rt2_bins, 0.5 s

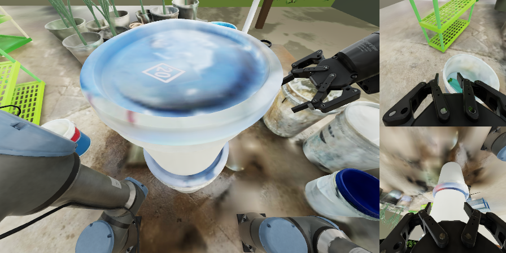R 331 -261 534, 5 66 -75, -99 -4 -11, 87. L 370 761 228, 38 66 -66, 87 -50 0, 51. Camera 76 -1 767, 57 -1 -82, -1 -100 0

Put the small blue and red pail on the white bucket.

0 128 128 128 128 128 128 0 131 138 106 128 128 132 109
